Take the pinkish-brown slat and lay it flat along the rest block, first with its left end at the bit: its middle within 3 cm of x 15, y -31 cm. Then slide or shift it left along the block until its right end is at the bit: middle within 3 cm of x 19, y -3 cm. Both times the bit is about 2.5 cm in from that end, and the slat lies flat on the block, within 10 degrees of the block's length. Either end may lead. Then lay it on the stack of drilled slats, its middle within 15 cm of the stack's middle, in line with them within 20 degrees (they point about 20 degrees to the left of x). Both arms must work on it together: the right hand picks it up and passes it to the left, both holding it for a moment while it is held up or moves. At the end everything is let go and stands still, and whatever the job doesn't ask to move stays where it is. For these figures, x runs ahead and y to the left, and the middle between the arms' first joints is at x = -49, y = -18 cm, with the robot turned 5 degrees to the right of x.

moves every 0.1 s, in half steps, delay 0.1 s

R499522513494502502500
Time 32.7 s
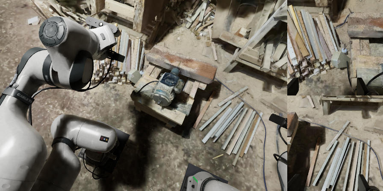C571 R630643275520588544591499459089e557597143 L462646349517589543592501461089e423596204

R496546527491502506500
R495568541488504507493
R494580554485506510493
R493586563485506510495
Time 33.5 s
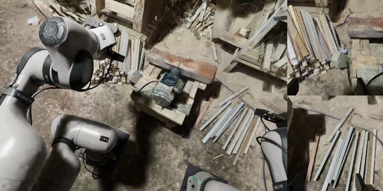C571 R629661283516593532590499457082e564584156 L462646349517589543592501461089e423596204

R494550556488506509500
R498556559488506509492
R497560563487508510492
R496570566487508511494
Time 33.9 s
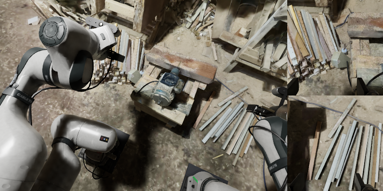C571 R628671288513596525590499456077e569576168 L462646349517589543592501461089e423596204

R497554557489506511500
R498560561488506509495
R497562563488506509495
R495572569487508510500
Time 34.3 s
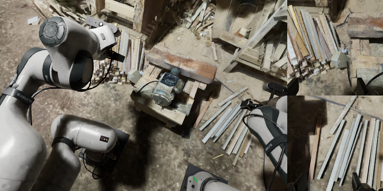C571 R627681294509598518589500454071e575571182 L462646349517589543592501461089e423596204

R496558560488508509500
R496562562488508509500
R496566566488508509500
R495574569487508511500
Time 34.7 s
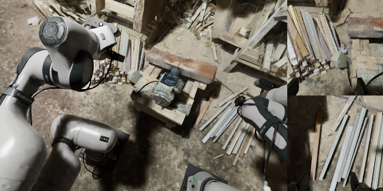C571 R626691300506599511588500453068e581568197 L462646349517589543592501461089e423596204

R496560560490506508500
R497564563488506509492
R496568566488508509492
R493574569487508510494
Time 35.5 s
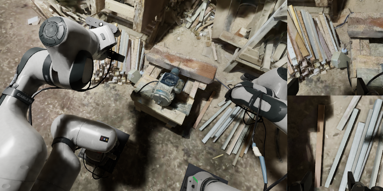C571 R625711312499600498587500450058e591573225 L462646349517589543592501461089e423596204

R494560554487508510500
R494564554487508510495
R492568557485508510495
R491574559483510511500
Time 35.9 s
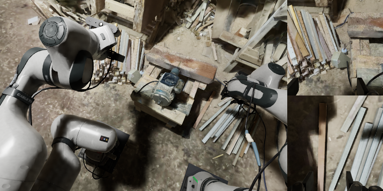C571 R624721318495600492586501448053e596579238 L462646349517589543592501461089e423596204

R493560552486508508500
R494566550488508507500
R493572548488508507500
R494580550488508507500
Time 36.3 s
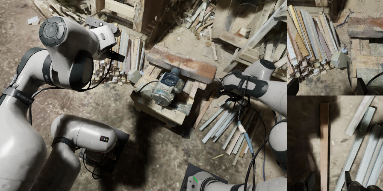C571 R623731324491599485585500447051e599587249 L462646349517589543592501461089e423596204

R494564543490506506500
R495570541493506505500
R495568536497506503500
R495564532499506503500
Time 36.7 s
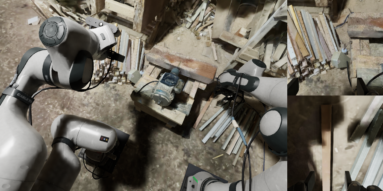C571 R622742328488598481584500446051e602596258 L462646349517589543592501461089e423596204

R497560531
R497546531
R498538529
R498530527
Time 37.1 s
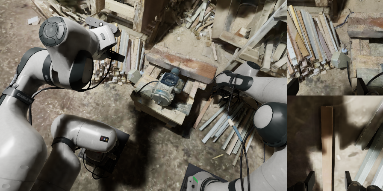C571 R622751329487597480584500446051e604602263 L462646349517589543592501461089e423596204

R499526524
R499522524
R498520522
R498520522
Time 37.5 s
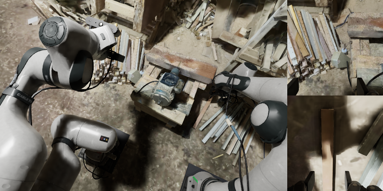C571 R622755330487597480584500446051e604605265 L462646349517589543592501461089e423596204

R497520520
R499516520
R498510518
R498504518
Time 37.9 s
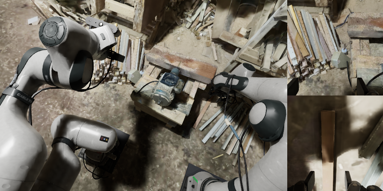C571 R622758331487597480584500446051e605607266 L462646349517589543592501461089e423596204

R498500518
R498500518
R498500516
R499500513
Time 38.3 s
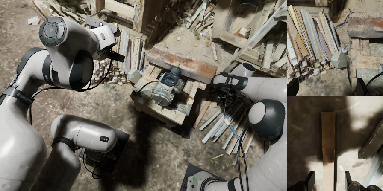C571 R622758332487597481584500445051e605608266 L462646349517589543592501461089e423596204

R499500509
R501502504
hold
hold
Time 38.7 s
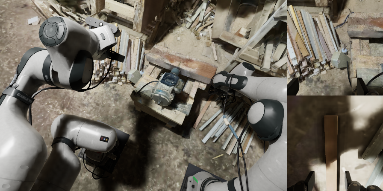C571 R621758333487597481583501444051e604608267 L462646349517589543592501461089e423596204

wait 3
R501504497
R499510498
R499514496
R497518497
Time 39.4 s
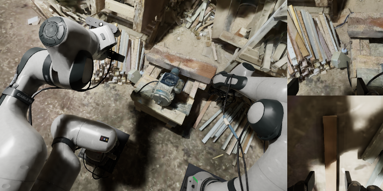C571 R622759333487597481583500444051e605609267 L462646349517589543592501461089e423596204

R497518497
R497518497
R497518499
R496518500
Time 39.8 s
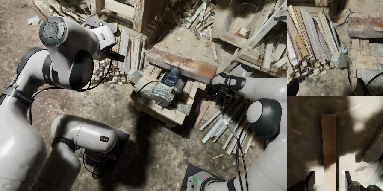C571 R621762332487597481583500444051e605610268 L462646349517589543592501461089e423596204

R496516500
R496516500
R496518500
R496516500
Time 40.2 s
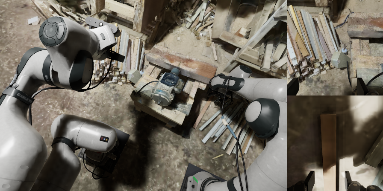C571 R621764332487597481583500444051e605612268 L462646349517589543592501461089e423596204

R496518500
R496518500
R496518500
R496518500
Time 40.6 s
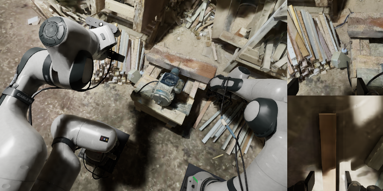C571 R621767332487597481583500444051e605613269 L462646349517589543592501461089e423596204

R496518500
R496516501
R496514501
R496512501
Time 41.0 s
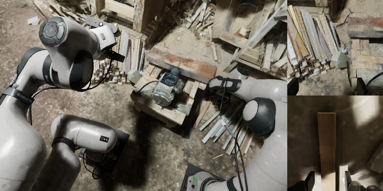C571 R621769331487597481583500444051e605615270 L462646349517589543592501461089e423596204

R496512501
R496514501
R496514501
R497514503
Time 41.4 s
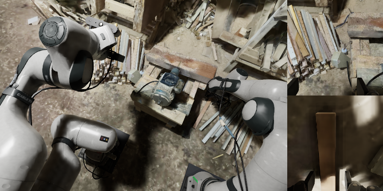C571 R621771331487597481583500444051e605616271 L462646349517589543592501461089e423596204

R500500500
R500500500
hold
hold
R500496500500500500489
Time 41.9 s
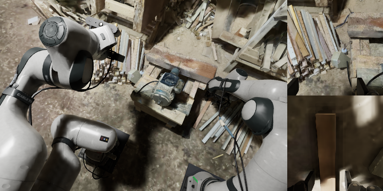C571 R621772331487597481583500444051e606616271 L462646349517589543592501461089e423596204

R500492500500500500489
R499490498500500500460
R496488495500500500460
R496490495498500501461
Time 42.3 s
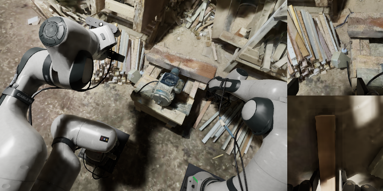C571 R621771332488598482583500444034e606616271 L462646349517589543592501461089e423596204

R493490494498500501470
R493492494498500501476
R493492494498500501476
R493492494498500501476
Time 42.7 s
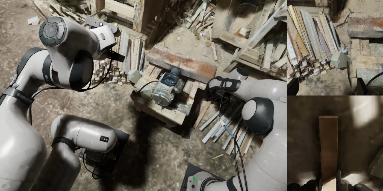C571 R621771332488598482583500444024e605616271 L462646349517589543592501461089e423596204

R493492494
R493492494
R495492493
R497492493
R504468494
R510444498
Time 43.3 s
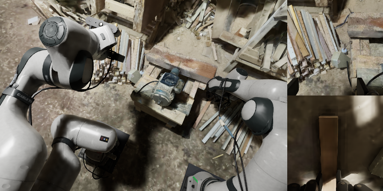C571 R621771332488597481583500444024e605616270 L462646349517589543592501461089e423596204

R520420501
R526404500
R530398499
R532398498500504500490 L509506507498494501500
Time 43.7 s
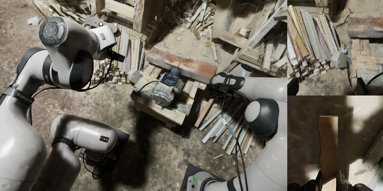C571 R623760334488597481582499443024e605610268 L462646349517589543592501461089e423596204

R533400497500506500490 L517512515496490500500
R535404497498510501490 L526518522494484500500
R536408499497518499490 L538524537491478499495
R537408500497524499490 L549528547488472498495
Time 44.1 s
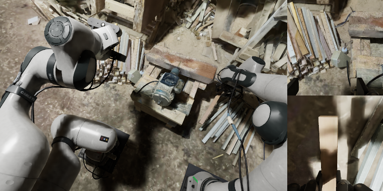C571 R628745335487597481580499440024e604603263 L464648349515590541594500465089e424594206

R537410507497528497490 L554530554487468499495
R540410510497530497490 L556530560484466498500
R543410515497530497490 L557532563484466498500
R545412516497530497490 L560530564484466498500
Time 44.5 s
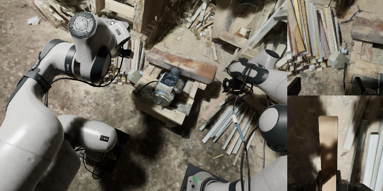C571 R633731336486597481571496430024e603597258 L470654355510592538598499479084e430585215

R546414518497530497490 L560532564484466498494
R546414518497530497490 L562530564484466498494
R547414520497530497490 L562530564486466497495
R544414524497532497490 L564532565485464495500
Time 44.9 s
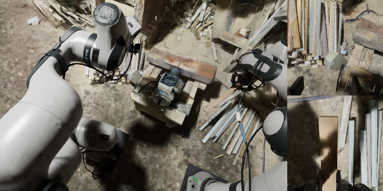C571 R638718337485597482559494420024e603593255 L477659361503595532600498495077e438576228

R543412526497534497490 L565534567485464495500
R538420526497534497490 L562532564486466497500
R525428531497536497490 L566534569484464498494
R515434537497538497490 L567538570482462498494
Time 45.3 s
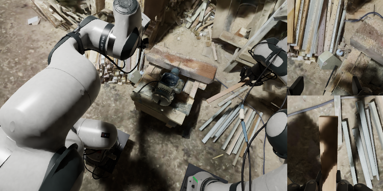C571 R643704340484597483544491411024e603592253 L486665368500597525599497512077e444571243

R507450534497532497490 L557530561485468500494
R497464536495534498490 L557534561483466500494
R487476537494536496490 L557534563482464503500
R488486535494532496490 L550528555484468502500
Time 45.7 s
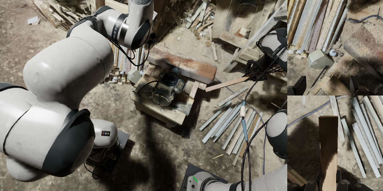C571 R642696344482597484528489404024e603592253 L494671376498598518596496529069e448569260

R479494540494534496490 L556530560482466503500
R473500545493536494490 L559534563481464501500
R478506543496532495490 L551528557484468502500
R469512547496534495490 L556530560484466502494
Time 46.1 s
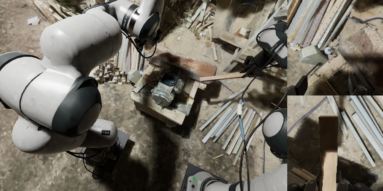C571 R636693348481597485510487401024e601592254 L502676383496599509589499545067e450570277

R462516552494536496490 L559534563482464503494
R469516547496532495490 L554528556484470502495
R462518552495534493490 L562532559484468502500
R457520556495538493490 L565534560484466502500
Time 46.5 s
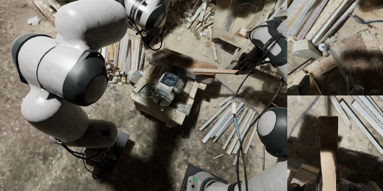C571 R628693353480597486493484402024e599593256 L509682390496600501581503559061e451575293

R465518553497532493490 L558528554486470503500
R463520558497534493490 L560532560484468504493
R460520561497538493490 L562536564484464504493
R469520557498532494490 L553530558486470503494
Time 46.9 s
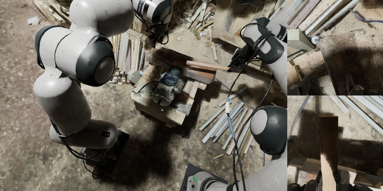C571 R619693358479597486476481405024e596594259 L517687396497600492570508571057e454583307

R468530556500532494490 L557534561484468504500
R468538556500532494490 L557534563484466504500
R474540549500530494490 L553530558486470503500
R482550542500520496490 L551526553488474503495
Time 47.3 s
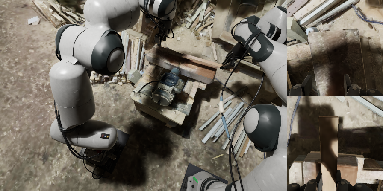C571 R611696363479597487460479411024e593597261 L525693403499599484558513580054e458593318

R490556534503512497490 L546522544488478503495
R498556527503506497490 L539514538490480502500
R504546522 L531506529493484503500
R507542517 L523498519496490501500
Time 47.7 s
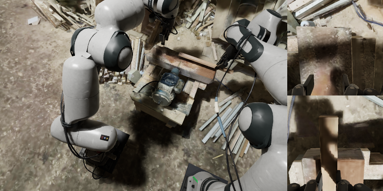C571 R607701366479597487455479413024e592599263 L530698408500598479549518585049e463603325

R509538512 L515492511498494501500
R511532511 L511488506
R510532509 L508488503
R510532509 L507490502
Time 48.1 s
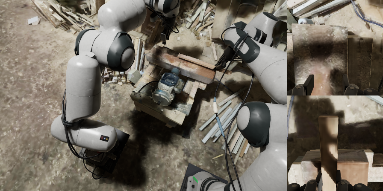C571 R607705366480597487455479414024e591600264 L531698410500598479547518586049e464606327

R510528509 L507492502
R509530507 L504498500
R509532507
R507532508
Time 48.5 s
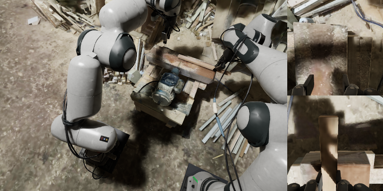C571 R607706365480597487454479414024e591600264 L532697410500598479546519587049e465607327

R508528510
R508524510
R509520512
R509518512
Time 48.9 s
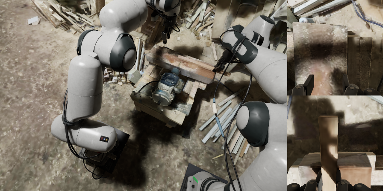C571 R607708365480597487454479414024e591601265 L532697410500598478546519587049e466607328

R509518512
R509518512
R507516508
R507512506
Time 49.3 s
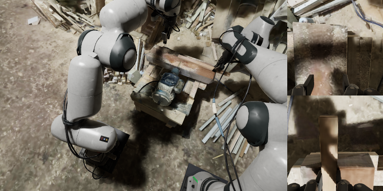C571 R608709366480597488453480414024e591601265 L532697410500598478546519587049e466607328

R505510502
R504510500
R504508500
R504508499
R501496504 L507502495
R499482509 L513506490
R485482517 L523512482
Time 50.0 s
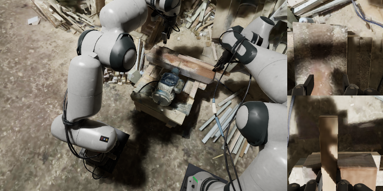C571 R608709366480597489453480414024e591601265 L532697410500598478546519587049e466607327

R474482526 L533520476
R450484537 L540526471
R430488547 L545530472
R417490550 L546534475
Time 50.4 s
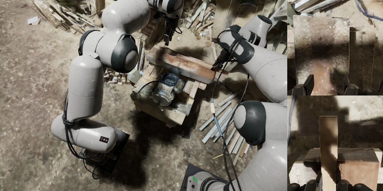C571 R605709369481598489455481413024e590602266 L536698406499597477546521586049e467607327

R413492552 L547534477
R412492550 L546536480
R416492548496504501490 L544534480
R440488534496504501490 L534528489
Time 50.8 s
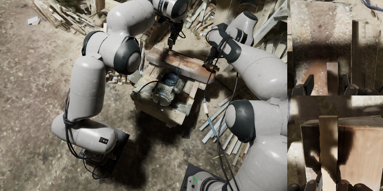C571 R592711376481598490456482412024e586606269 L542702402499597477547521586049e470608326

R448488531496506501490 L532526489
R455488527496506501490 L529524491
R453490523494506502490 L529524491
R461488520494504502490 L525522492
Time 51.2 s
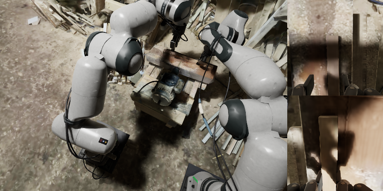C571 R584712380481598490456483412024e584610272 L545704400499597477547521586049e471609326

R468490513494504502490 L527522492
R477492507496506501490 L527522492
R482494503496506501490 L527522492
R483496500496506500490 L527522492
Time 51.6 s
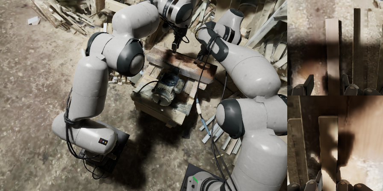C571 R581712382481598490456483412024e583613273 L548706398499597477547521586049e472609326

R483496500496506500490 L522520496
R481498501496504501490 L522520496
R480502499496504501490 L522520496
R482504498496504501490 L522520496
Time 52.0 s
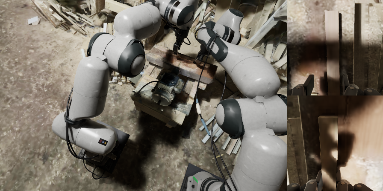C571 R580712382481598490456482412024e583613273 L550707397499597477547521586049e473610325

R482504498496504501490 L520518496
R482504498496504501490 L515516500
R482504498496504501490 L512514502
R482504498496504501490 L510512504
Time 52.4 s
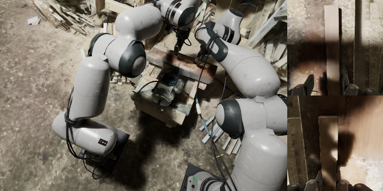C571 R580712382481598490456482412024e583613273 L551708396499597477547521586049e474610325

R482504498496504501490 L510512504
R482504498496504501490 L510512504
R482504498496504501490 L507512502
R482504498496504501490 L504508500
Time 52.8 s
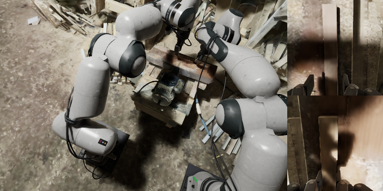C571 R580712382481598490456482412024e583613273 L552708396500597478546520586049e474610325

R482504498496504501490 L502504499
R482504498496504501490
R482504498496504501490
R482504498496504501490
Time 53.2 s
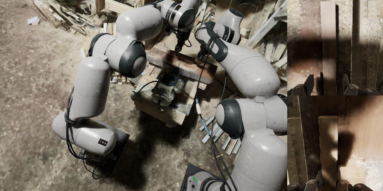C571 R580712382481598490456482412024e583613273 L553710396500598478546519587049e474611325

R482504498496504501490
R482504498496504501490 L498504501
R482504498496504501490 L498510501
R482504498496504501490 L500512500
R482504498496504501490 L500516500
R482504498496504501490 L500520500
R482504498496504501490 L500518500
R482504498496504501490 L500520500
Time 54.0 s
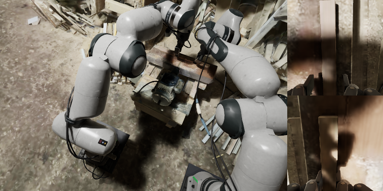C571 R580712382481598490456482412024e583613273 L553711396500598478546519587049e474611326

R482504498496504501490 L502520499
R482504498496504501490 L503518501
R482504498496504501490 L502516499
R482504498496504501490 L500516500
